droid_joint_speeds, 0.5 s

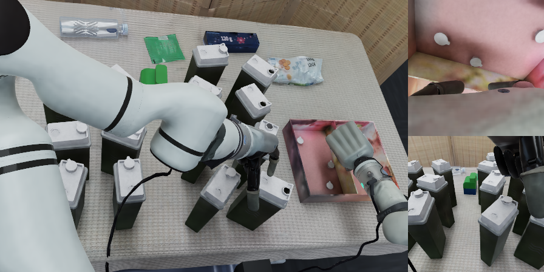R joints 35 -76 -11 -91 -48 71 -60, 383 -432 68, 10 -32 -94, 95 31 -1, 31, tips -13 96 120, -29 121 145, -31 81 89, -41 86 70, -56 84 59. L joints -87 -65 -40 -120 132 -36 -101, 232 -95 251, -61 -33 -72, 73 -59 -34, 93, tips -11 71 140, -1 152 148, 13 80 96, 28 85 79, 41 88 64. Camera -5 199 853, 47 -28 -83, -14 -96 25

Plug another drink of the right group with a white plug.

[-0.05, -0.23, -0.01, 0.30, -0.02, -0.03, 0.07, 0.61, 0.000, 0.000, 0.000, 0.000, 0.000, 0.000, 0.000, 0.000, 0.000, 0.000, 0.000, 0.000, 0.000, 0.000, 0.000, 0.04, -0.08, 0.02, 0.01, 0.10, -0.03, -0.02, 0.00, 0.000, 0.000, 0.000, 0.000, 0.000, 0.000, 0.000, 0.000, 0.000, 0.000, 0.000, 0.000, 0.000, 0.000, 0.000]
